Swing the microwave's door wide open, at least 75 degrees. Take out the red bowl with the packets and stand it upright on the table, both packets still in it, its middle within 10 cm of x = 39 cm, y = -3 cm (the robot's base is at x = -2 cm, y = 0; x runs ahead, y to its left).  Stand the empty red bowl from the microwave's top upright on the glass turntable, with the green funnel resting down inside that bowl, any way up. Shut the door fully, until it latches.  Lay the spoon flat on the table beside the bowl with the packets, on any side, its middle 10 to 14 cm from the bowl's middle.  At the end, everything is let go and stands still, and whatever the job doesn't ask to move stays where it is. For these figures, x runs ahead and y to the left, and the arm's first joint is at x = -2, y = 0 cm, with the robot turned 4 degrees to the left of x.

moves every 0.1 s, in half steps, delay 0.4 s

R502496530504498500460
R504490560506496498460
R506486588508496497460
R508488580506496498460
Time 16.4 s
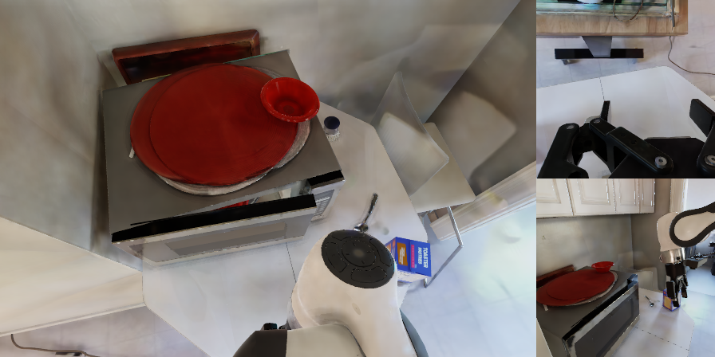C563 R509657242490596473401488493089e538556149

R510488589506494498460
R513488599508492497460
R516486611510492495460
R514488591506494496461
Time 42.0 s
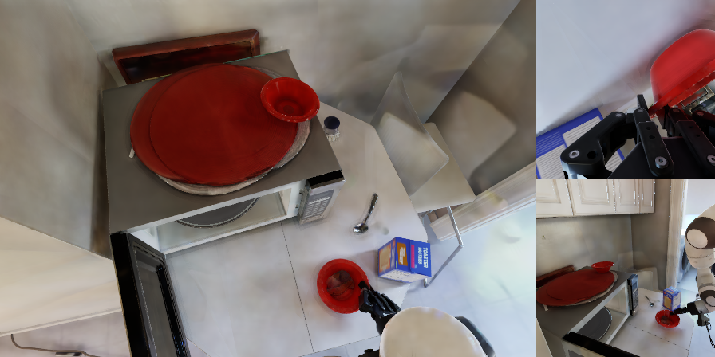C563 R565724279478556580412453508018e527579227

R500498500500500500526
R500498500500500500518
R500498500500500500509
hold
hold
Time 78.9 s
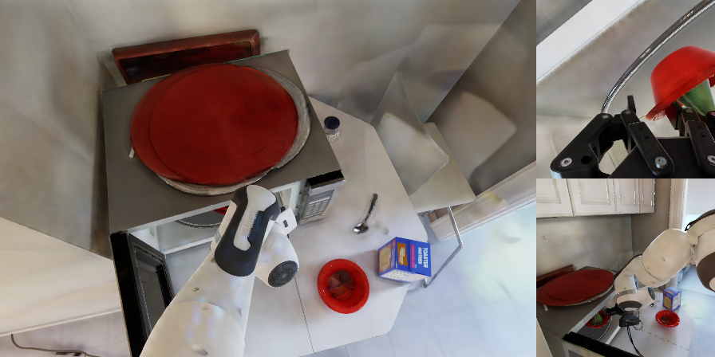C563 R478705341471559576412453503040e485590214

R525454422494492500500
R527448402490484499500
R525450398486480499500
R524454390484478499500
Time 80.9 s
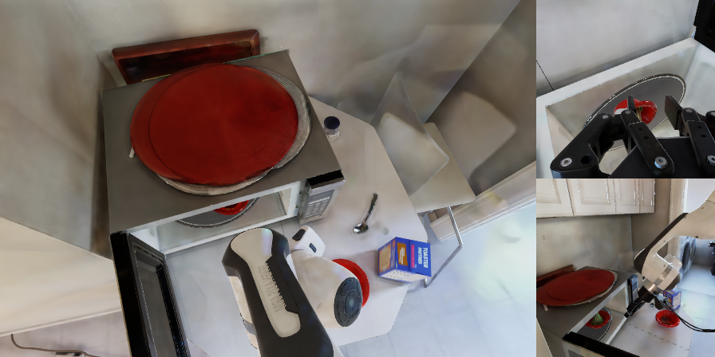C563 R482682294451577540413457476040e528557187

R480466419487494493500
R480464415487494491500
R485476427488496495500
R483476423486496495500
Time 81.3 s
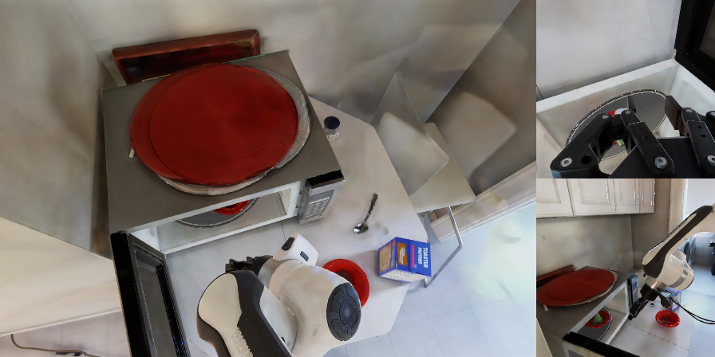C563 R477676283451581533413460471040e539555179

R482478419483494493500
R476474413483492489500
R483482427485496491500
R483480427483496491500
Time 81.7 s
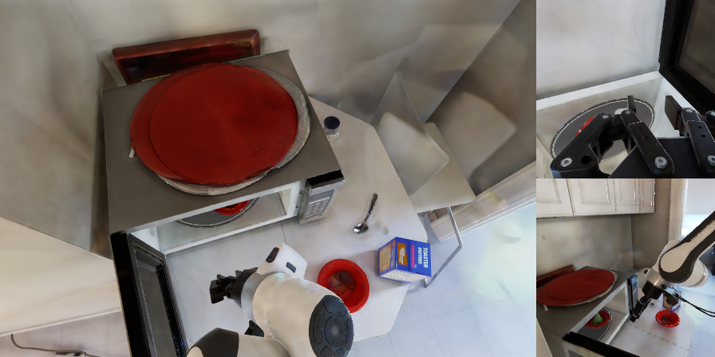C563 R472669274453583528414463466040e545555170

R485480423483496489500
R480476417481494487500
R485480433485496489500
R483478433485496489500
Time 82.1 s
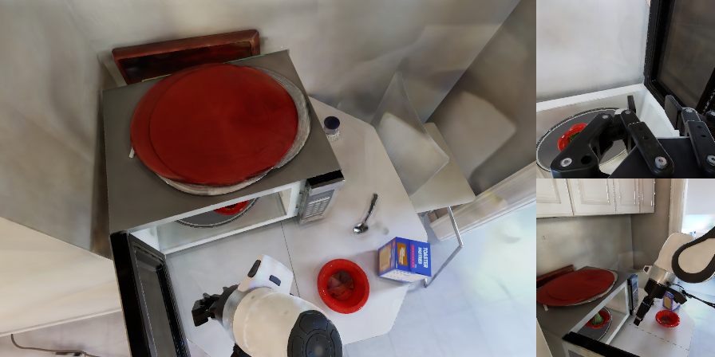C563 R467663264454586522415465460040e549555161

R481474431483496489500
R477472427483494487500
R480476441485496489500
R482478449485498489500
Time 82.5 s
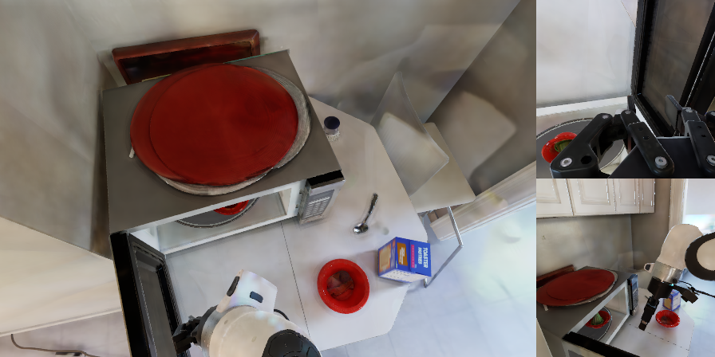C563 R463658253457589515417467456040e551557153

R487484455485500489500
R487488459485500489500
R487490465487502491500
R490494471487502491500
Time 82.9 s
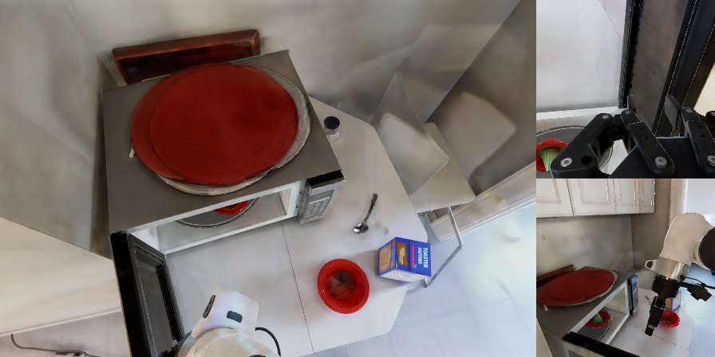C563 R458652244459591510419468451040e554559148

R492498474489502491500
R492500476489504491500
R492500478489504493500
R492500478489504493500
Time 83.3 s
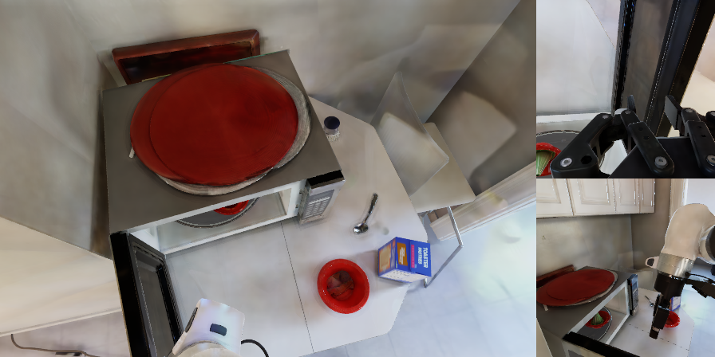C563 R456649239461592506420469449040e554559146

R492500478489504493500
R495502480489506493500
R497504486489506493500
R499506490490506495500
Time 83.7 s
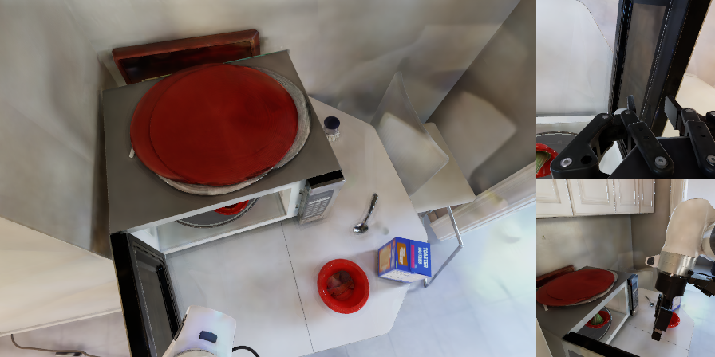C563 R455648236462593505420470448040e554560145

R499508492490508495500
R502510494490508495500
R501510492490508495500
R500508496492506497500
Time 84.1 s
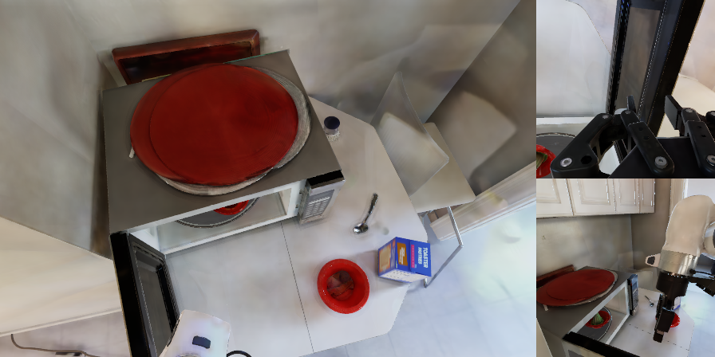C563 R454647235463593504420471447040e555560145

R498506500494504496500
R496506502
R496504504
R498504504
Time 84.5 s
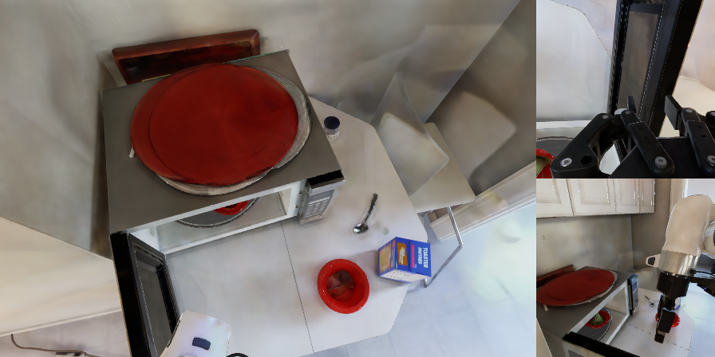C563 R455647233465594502419471450040e555560145

hold
hold
hold
hold
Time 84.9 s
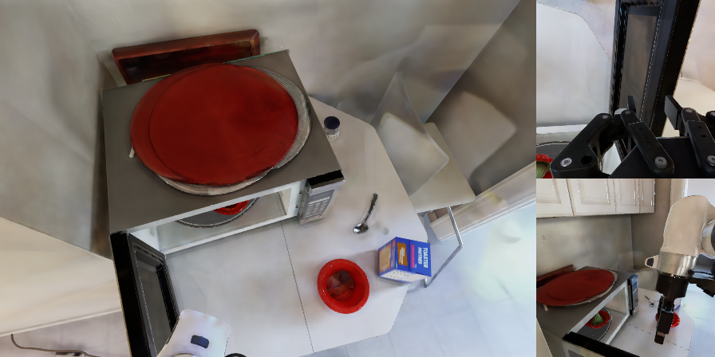C563 R454648234466594501418470451040e554559147

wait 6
R475500486499504492500
R448500474499510484500
R421502463498516476500
R426506471498514478500
R422510475496516478500
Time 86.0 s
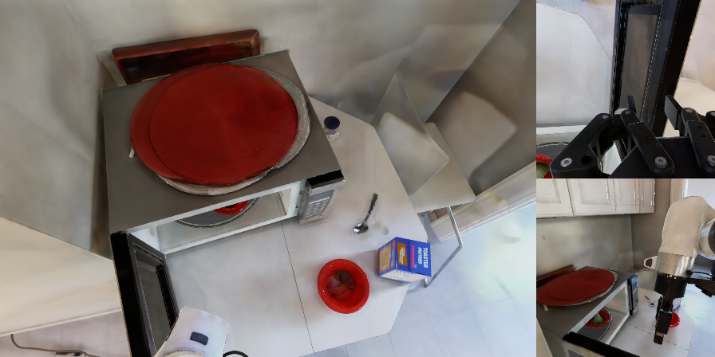C563 R453648233467594501417471452040e552558147

R420514480494518476500
R412514476494520472500
R425512483494518476500
R421518484494518476500
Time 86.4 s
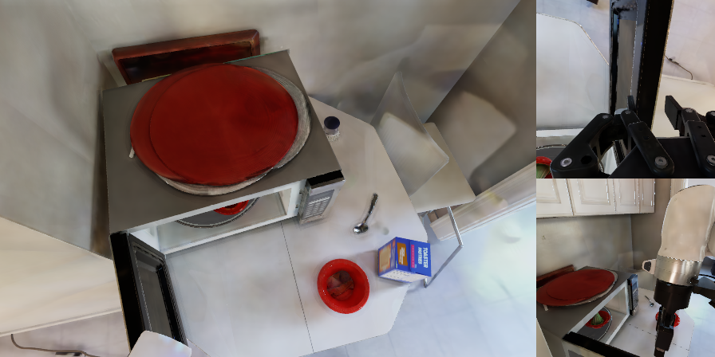C563 R444647227475597503413479455040e548557149

R419524484494520476500
R417526482494520474500
R429550483493516480500
R443572488493512486500
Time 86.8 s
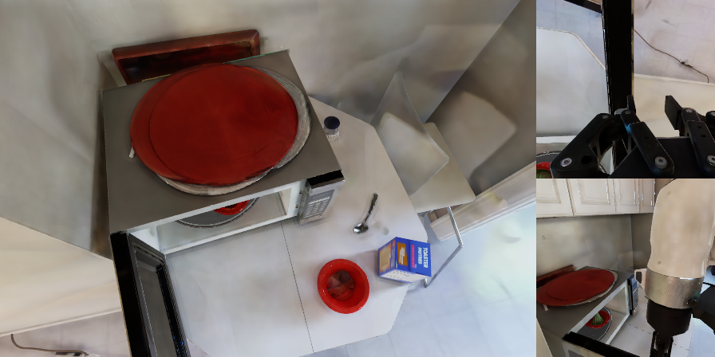C563 R433649222489599504407491463040e538555156

R478582502493508492500
R503582510496506496500
R531558520
R556536522
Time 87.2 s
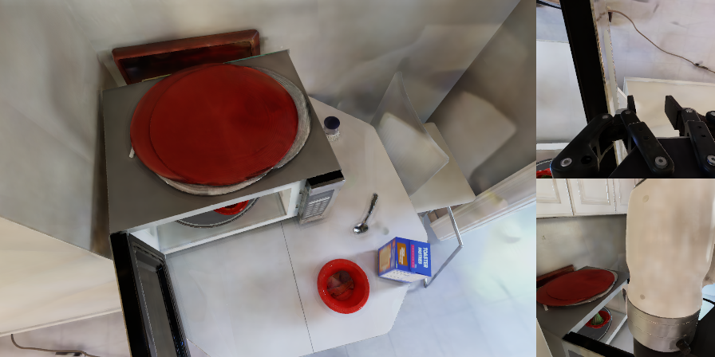C563 R425653218498600503405499469040e530554162

R572518523
R584508522
R594502519502500506500
R604502519502500506500
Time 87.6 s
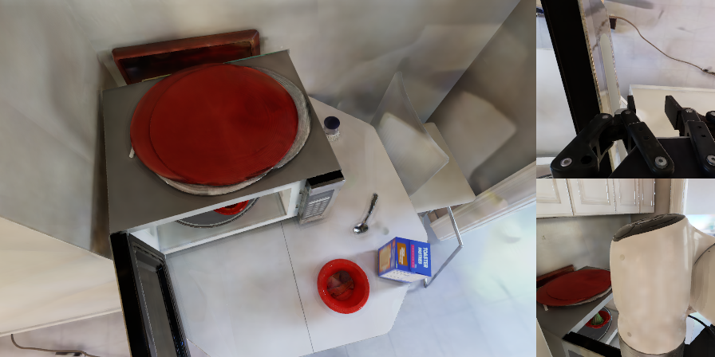C563 R429663220502600500404502472040e527554166

R595502511501500508500
R595504511503500508500
R593504513505498510500
R591506514505498510500
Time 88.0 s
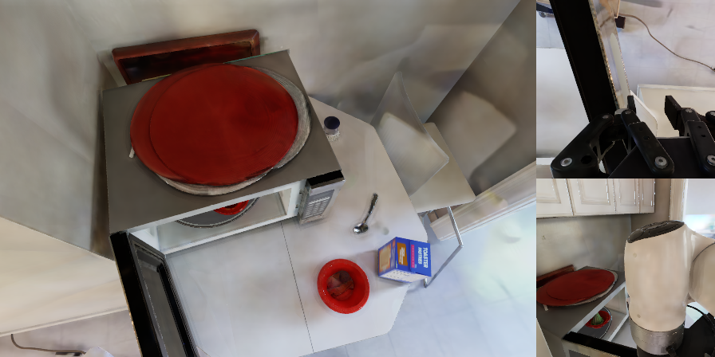C563 R440663224503600501404503472039e531554162

R592506522509500511500
R592506530511500511500
R593506536515500511500
R570506527513498509500
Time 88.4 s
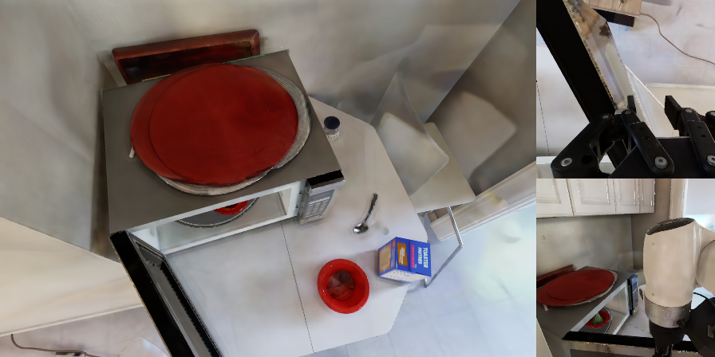C563 R455663227503600503404503472039e539555154

R571506533515498509500
R573508543517498509500
R582508552519498509500
R567508543515498507500
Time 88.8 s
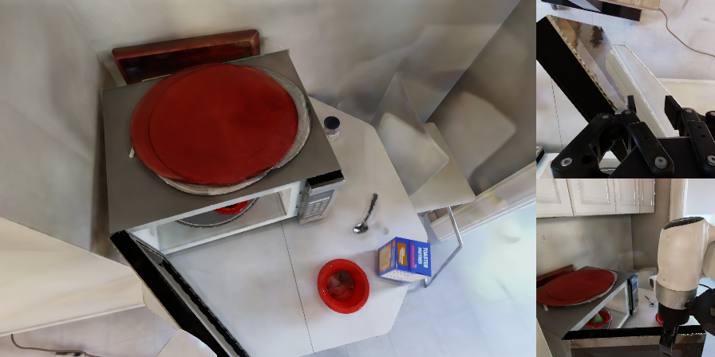C563 R466663232499600506404501473039e545557147

R567508547514498505500
R568508553516498505500
R575508565519498507500
R560508550514498505500
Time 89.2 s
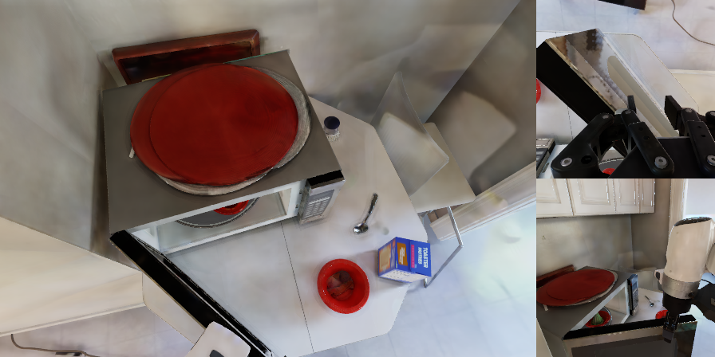C563 R475663237497599512404500473039e548559142

R560508556514498505500
R558508560516496505500
R565508572519496507500
R552510556514498505500
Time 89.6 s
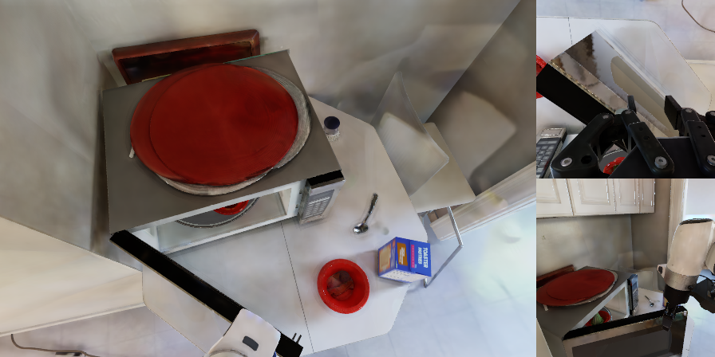C563 R484663244495598517404500473039e549561139

R553510562514498505500
R551510569514498505500
R556512582516498505500
R545514565512498503500
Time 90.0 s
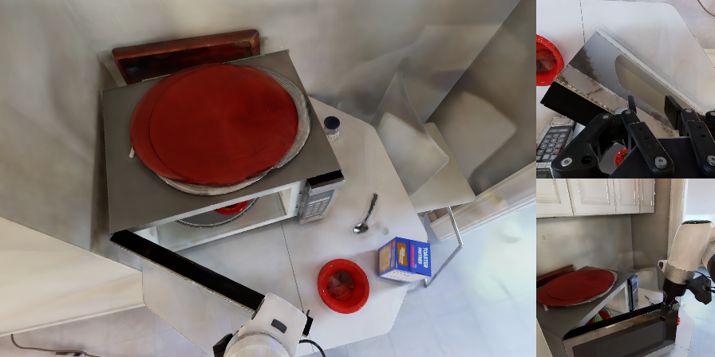C563 R492663253493597523404500473039e549561138

R543516571512498501500
R540516579514498501500
R545512593516498503500
R536512578512498501500
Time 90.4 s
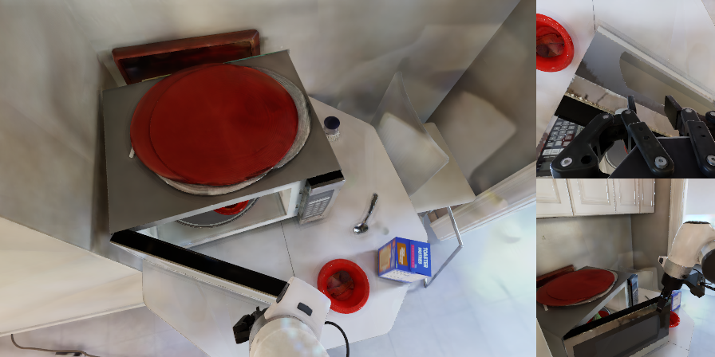C563 R498663261490595529404499473039e547560140

R536512584510498501500
R533510592512498501500
R535508604514498503500
R528510584512498501500
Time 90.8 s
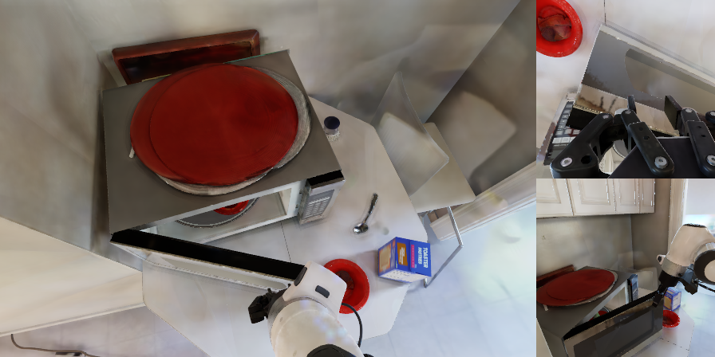C563 R504663270489593535404499473039e545558146

R526512590512500501500
R523512595512500503500
R524510607514500503500
R518510587510500503500
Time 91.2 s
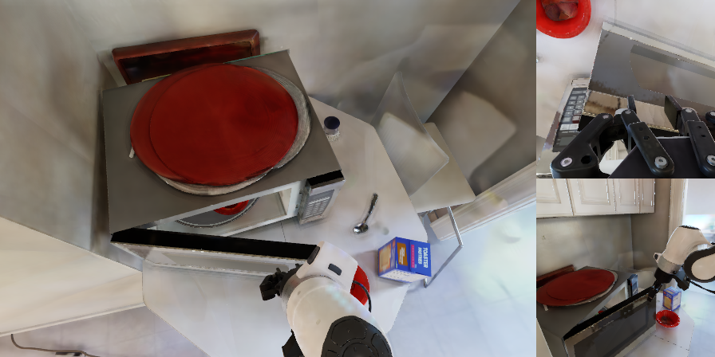C563 R508664282487591540404499472039e543555155

R510512591510498503500
R503512596510498503500
R501510600510498503500
R497512598508500501500
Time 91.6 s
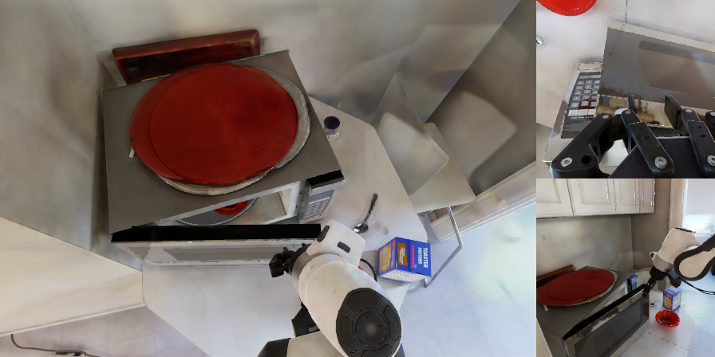C563 R512664293487588545404500472039e541554165

R496512590
R493512577
R493514565
R494512555
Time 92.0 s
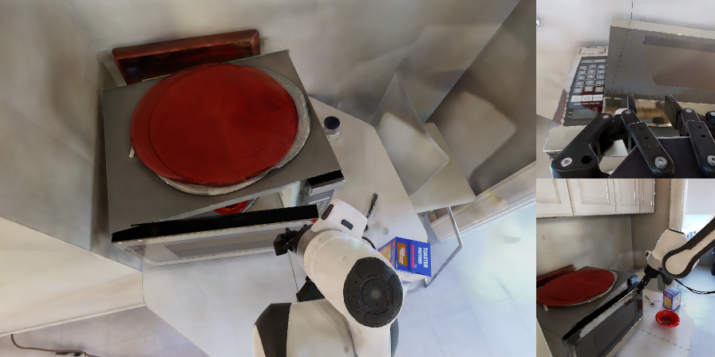C563 R512664304485587547404499471039e538554175

R495512546
R497510536
R498508532
R498508530
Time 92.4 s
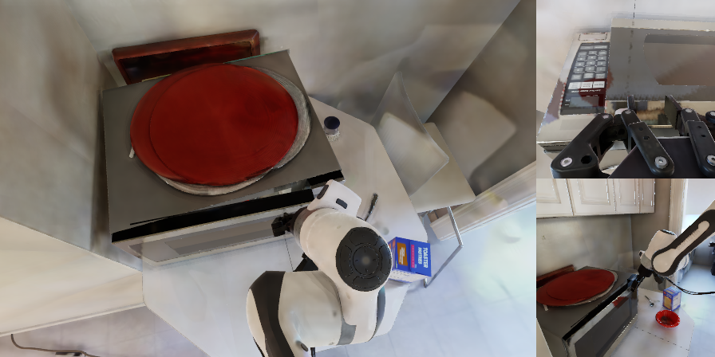C563 R511665311485587547404499472039e536555181

R496506534
R495506540
R495504540
R495504538
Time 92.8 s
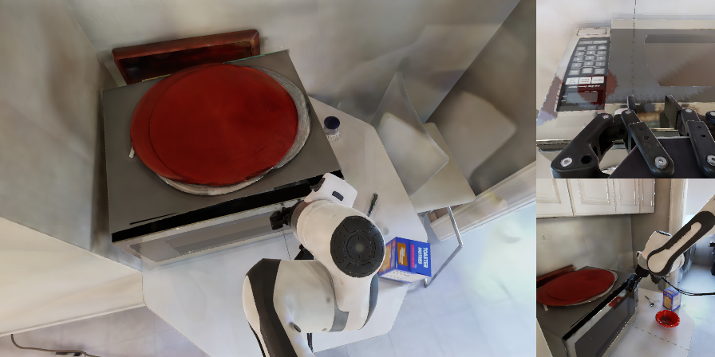C563 R510666314485587547404499472039e534555185

R495502536
R495500536
R494500534
R494498534
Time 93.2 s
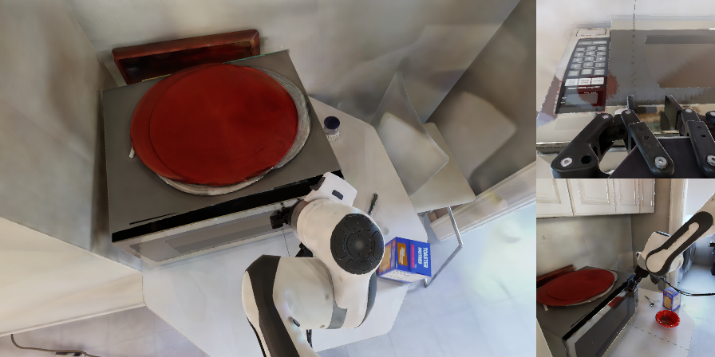C563 R510667314485587547404499472039e534556186

R496498534
R496498532
R496498532
R496498532
R496498532
R496498532
R496498532
R496498532
R493500537
R489502541
R487504545
R485506549
R485504547506500500500
R487502545506498500500
R487500543506498500500
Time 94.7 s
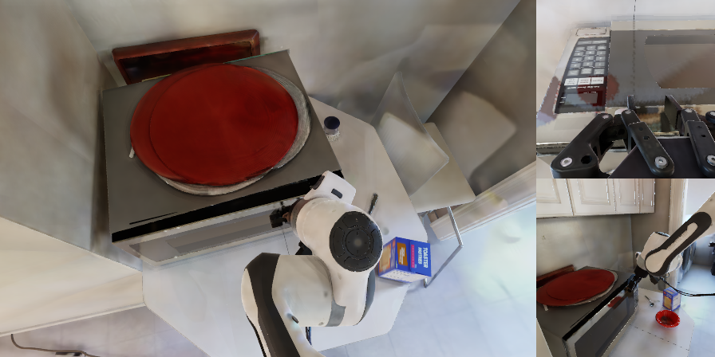C563 R510667315485587546404499472039e533556187

R489500539506498500500
R490498535506500500500
R490498531506500500500
R492498527506500500500
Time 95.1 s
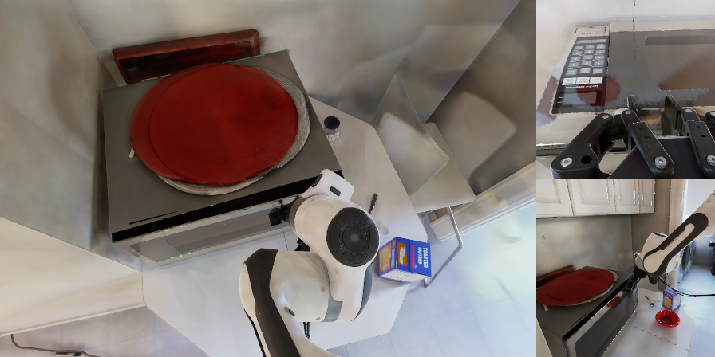C563 R510668316485587546404499472039e532556188

R492496527506500500500
R492496527506500500500
R492496527506500500500
R492496527508498499500
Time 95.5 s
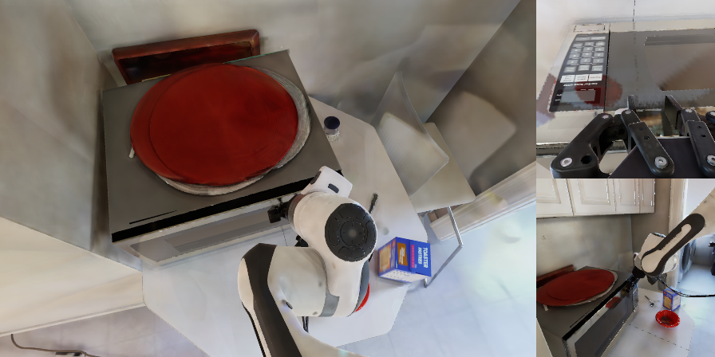C563 R509668318485587546404499472039e532557189

R492494527508498499500
R492494527508500499500
R492494527508500497500
R492494527508500497500
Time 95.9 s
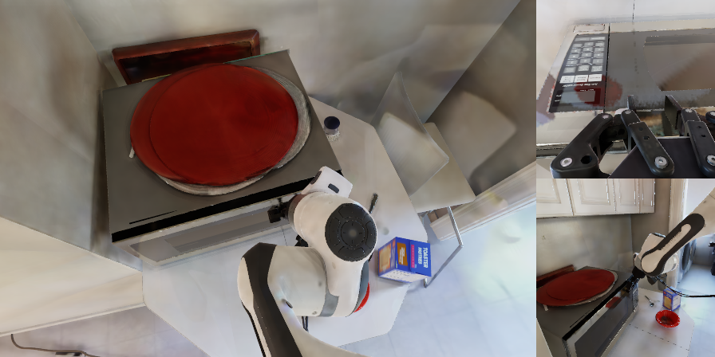C563 R509668318485587546404498472039e531557189

R492494527508500497500
R510494501506502498500
R526494476506504498500
R539492455506506498500
R567490455502514498500
R589488458498522500500
R604486465494526502500
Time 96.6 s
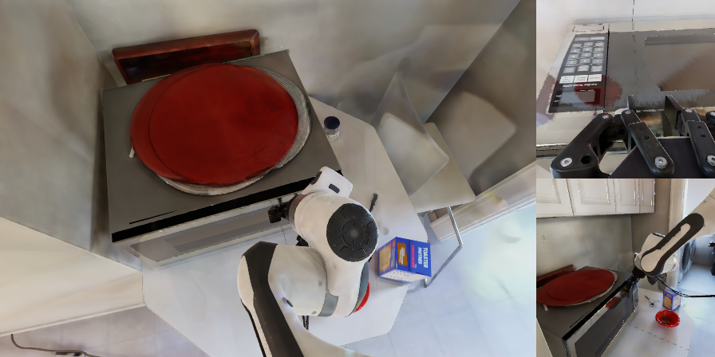C563 R510668318485587546404498471039e532556189

R582492466494522502500
R580496466492522503500
R580498468490524503500
R592498471488528501500
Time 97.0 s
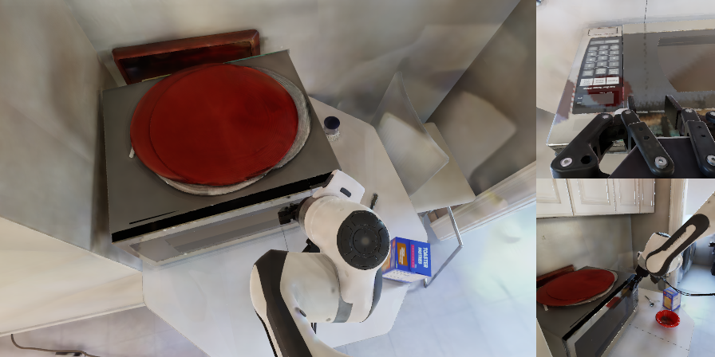C563 R519667317490587548402500478039e534556187

R574496473490522501500
R579498478490524501500
R581502482490526503500
R593506487488530501500
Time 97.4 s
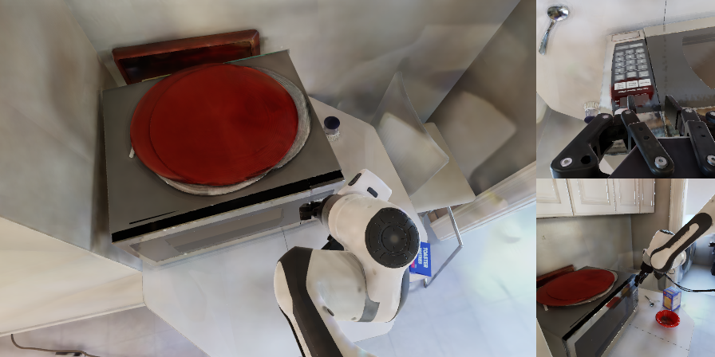C563 R531666317494588547401500488039e536556186

R575508487490524501500
R576520495488524499500
R576532503488528501500
R587542510486532499500
